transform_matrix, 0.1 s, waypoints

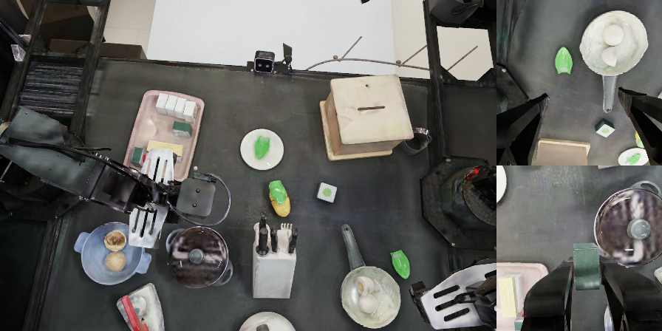R 76 -129 150, 0 38 -93, 100 -6 -2, 20. L 176 293 173, 0 2 -100, 39 -92 -2, 70. Camera 168 -21 748, -29 0 -96, -6 100 2
right matrix: 0.068 0.998 0.004 0.076 0.924 -0.065 0.377 -0.129 0.377 -0.023 -0.926 0.150; gripper: 0.020
left matrix: 0.921 0.390 0.000 0.176 0.390 -0.920 0.024 0.293 0.009 -0.022 -1.000 0.173; gripper: 0.070

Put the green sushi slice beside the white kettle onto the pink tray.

right matrix: 0.001 1.000 -0.013 -0.025 0.922 0.004 0.387 -0.145 0.387 -0.012 -0.922 0.127; gripper: 0.000
left matrix: 0.927 0.375 0.003 0.177 0.375 -0.927 0.008 0.291 0.006 -0.006 -1.000 0.177
